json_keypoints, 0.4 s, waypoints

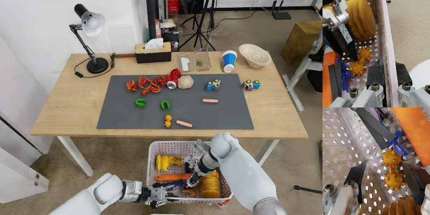R 282 -79 -58, -20 41 -89, 76 -51 -40, 44. L 214 -29 -18, 4 -82 -57, -99 3 -10, 4. Camera -3 -14 863, 62 5 -78, 2 -100 -5
{"right": {"points": [305.5, -128.4, 49.2, 257.8, -63.0, -44.9, 306.3, -95.3, -70.4]}, "left": {"points": [210.1, 69.0, 51.0, 202.6, -29.1, -18.8, 226.0, -29.7, -16.5]}}

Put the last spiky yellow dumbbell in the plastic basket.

{"right": {"points": [308.0, -134.8, 133.0, 298.0, -51.7, 41.2, 349.3, -87.9, 25.6]}, "left": {"points": [209.9, 69.0, 50.8, 204.2, -29.2, -18.7, 224.1, -29.7, -16.7]}}
